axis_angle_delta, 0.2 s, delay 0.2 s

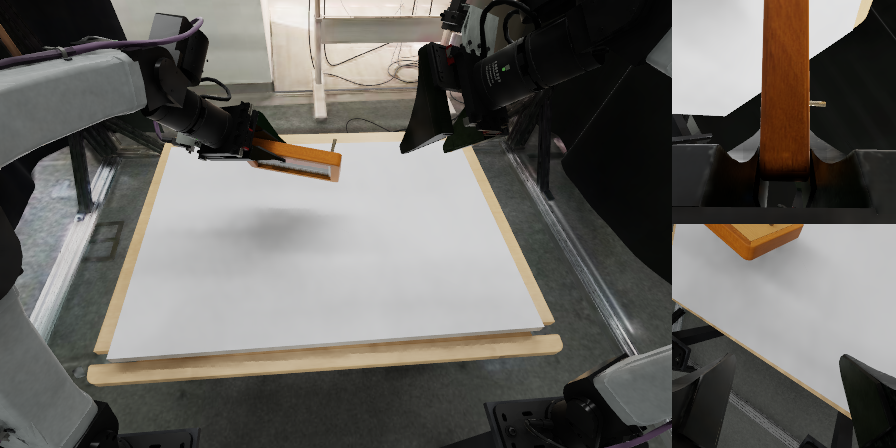R 319 -124 277, 42 53 -73, 40 -84 -37, 86. L 408 92 189, 32 -56 -76, 83 -23 52, 21. Camera -42 44 574, 61 -8 -79, -8 -100 4

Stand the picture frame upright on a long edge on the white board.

right position: -0.9 -2.2 -2.0; rotation: -0.84 0.47 -0.27 6.6; gripper: 8.7
left position: -0.2 -4.8 -5.9; rotation: 0.03 0.93 0.35 33.8; gripper: 0.0
